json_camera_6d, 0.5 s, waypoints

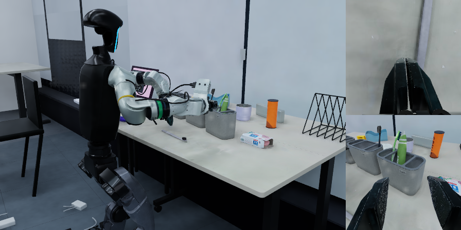R 137 -41 1183, 44 -9 89, 89 13 -43, 44. L -9 36 1412, 25 97 -4, -75 16 -64, 0. Camera 450, -1 -96 -27
{"right": {"position": [0.137, -0.041, 1.183], "rotation": [0.074, -0.987, -0.141, 0.893, 0.129, -0.431], "gripper": 0.044}, "left": {"position": [-0.009, 0.036, 1.412], "rotation": [0.616, -0.186, -0.765, -0.749, 0.164, -0.642], "gripper": 0.000}}

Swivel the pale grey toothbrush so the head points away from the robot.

{"right": {"position": [0.137, -0.041, 1.183], "rotation": [0.074, -0.987, -0.140, 0.894, 0.128, -0.430], "gripper": 0.045}, "left": {"position": [-0.009, 0.051, 1.419], "rotation": [0.621, -0.180, -0.762, -0.745, 0.166, -0.646], "gripper": 0.000}}
